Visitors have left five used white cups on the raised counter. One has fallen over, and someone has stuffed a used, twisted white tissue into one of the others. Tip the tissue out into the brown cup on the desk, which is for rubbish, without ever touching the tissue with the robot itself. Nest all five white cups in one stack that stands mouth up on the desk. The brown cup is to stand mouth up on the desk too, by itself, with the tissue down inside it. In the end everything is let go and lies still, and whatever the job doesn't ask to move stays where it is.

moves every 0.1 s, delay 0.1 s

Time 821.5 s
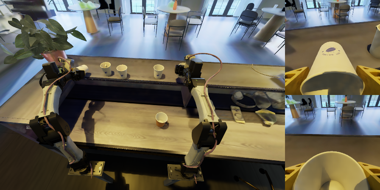C549 R573617417498528596600500502068 L394625413530530590595499469068

L557547441472508510500
L556563450471507513500
L551572457471505515500
R500502501 L549574460471504516500
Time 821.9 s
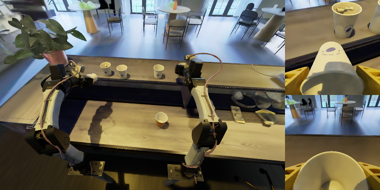C549 R573616417498527596600500502068 L415631396537550579591499458068

L548571461473503517500
R500502501 L548573463472503518500
L548578464471503519500
L547576463472503520500
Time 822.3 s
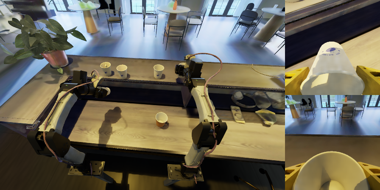C549 R573616417498527596600500502068 L436649386535572560586500449068

L546577462472503521500
L545571462473503521500
L545562462475503520500
L545558461476503520500
